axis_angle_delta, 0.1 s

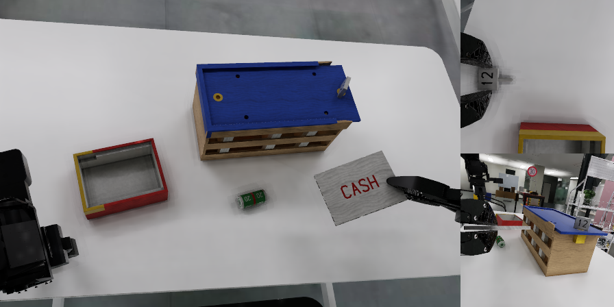R 376 -221 137, 44 86 -26, 7 -32 -94, 6. L 309 375 18, 17 5 -98, 26 -97 0, 33. Camera 151 209 735, 43 -20 -88, -10 -98 17

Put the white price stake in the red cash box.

right position: 0.0 0.0 0.0; gripper: 0.0
left position: 1.1 -1.1 3.6; rotation: -0.29 0.03 -0.96 1.5; gripper: 2.0
